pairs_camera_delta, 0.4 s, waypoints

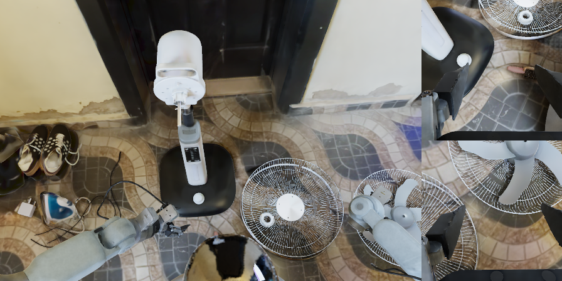R 586 272 1293, 44 22 87, 67 57 -48, 78. L -95 269 1245, 56 1 83, 54 75 -37, 69. Camera 1564, -2 -42 -91

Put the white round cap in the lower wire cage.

R: position x=-78 y=-6 z=+21 rotation rx=+1.0 ry=-4.6 rz=-6.5 grip=-1 | L: position x=-74 y=+2 z=-14 rotation rx=+0.0 ry=-1.6 rz=-3.1 grip=+1
